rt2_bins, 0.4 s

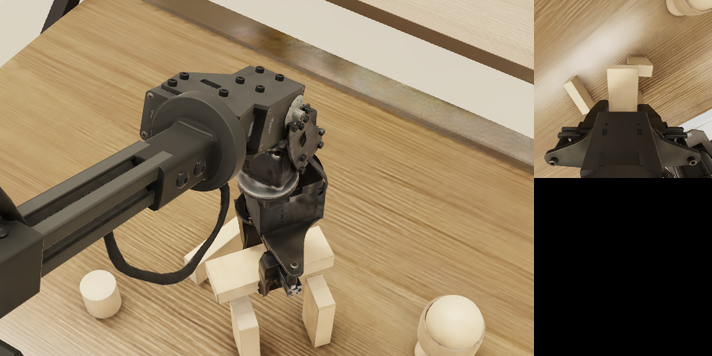R 260 4 97, -1 0 -100, -61 -79 1, 29. Camera 3 -154 576, 53 32 -79, 53 -85 0

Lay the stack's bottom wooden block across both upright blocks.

0 123 120 124 128 131 120 255
